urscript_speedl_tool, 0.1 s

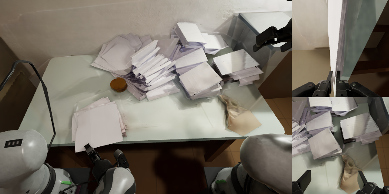R 409 313 453, 0 88 47, 100 1 -1, 88. L -248 688 256, -64 20 74, 13 98 -15, 10. Camera 715, 1 78 62, 100 -1 0

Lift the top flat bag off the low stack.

speedl(in_tool([0.006, -0.064, 0.031, 0.14, -0.23, 0.24]), a=5) # right
rq_move(0) # right
speedl(in_tool([-0.004, -0.021, -0.042, 0.05, -0.03, 0.01]), a=5) # left
rq_move(255) # left
